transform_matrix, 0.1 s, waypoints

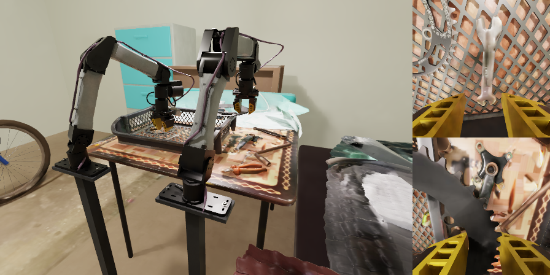R 411 -264 158, 13 0 -99, 7 -100 1, 33. L 317 87 67, -4 2 -100, -21 -98 -1, 43. Camera -414 -449 373, 85 37 -37, 40 -92 -1
right matrix: 0.989 0.072 0.130 0.411 0.072 -0.997 0.001 -0.264 0.130 0.008 -0.992 0.158; gripper: 0.033
left matrix: 0.977 -0.211 -0.037 0.317 -0.210 -0.978 0.019 0.087 -0.040 -0.011 -0.999 0.067; gripper: 0.043

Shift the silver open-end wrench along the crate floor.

right matrix: 0.989 0.072 0.130 0.411 0.072 -0.997 0.000 -0.264 0.130 0.010 -0.992 0.157; gripper: 0.000
left matrix: 0.976 -0.219 -0.002 0.316 -0.219 -0.976 -0.007 0.082 -0.001 0.007 -1.000 0.073
